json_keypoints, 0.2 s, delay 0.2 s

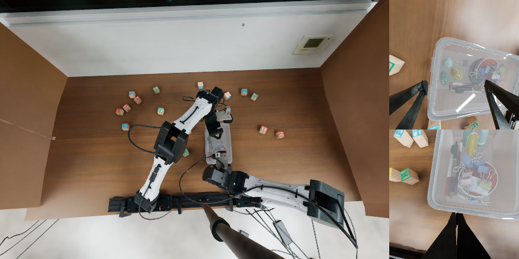R 148 -66 67, 50 17 -85, 5 -99 -16, 0. L 336 -84 77, -23 -31 -92, -95 -13 28, 95. Camera 15 41 918, 36 -2 -93, -5 -100 0
{"right": {"points": [88.6, -85.8, 168.8, 147.8, -56.1, 68.3, 148.9, -75.8, 65.0]}, "left": {"points": [363.7, -46.9, 187.7, 280.9, -91.0, 93.3, 390.5, -76.2, 60.6]}}

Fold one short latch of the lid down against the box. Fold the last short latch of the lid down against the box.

{"right": {"points": [90.4, -85.7, 167.7, 151.6, -58.1, 67.7, 152.5, -77.9, 64.8]}, "left": {"points": [358.6, -49.0, 193.9, 276.5, -93.5, 99.1, 386.4, -79.2, 67.3]}}
